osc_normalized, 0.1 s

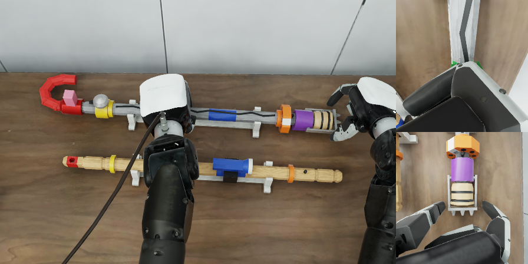R 595 -249 40, 5 36 -93, 100 -5 3, 61, tips -11 116 183, -8 196 178, -16 123 109, -30 128 112, -51 130 118. L 609 31 33, 14 -33 -93, 99 -3 16, 21, tips 45 141 167, 43 179 163, 39 129 100, 54 130 101, 76 130 103. Camera 150 8 844, 46 0 -89, 1 -100 0

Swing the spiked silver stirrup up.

[-0.001, 0.004, -0.017, 0.000, 0.000, 0.000, -0.39, 0.000, 0.000, 0.000, 0.000, 0.000, 0.000, 0.000, 0.000, 0.000, 0.000, 0.000, 0.000, 0.000, 0.000, 0.000, 0.000, 0.000, 0.000, 0.000, 0.000, 0.000, 1.00, 0.000, 0.000, 0.000, 0.000, 0.000, 0.000, 0.000, 0.000, 0.000, 0.000, 0.000, 0.000, 0.000, 0.000, 0.000]
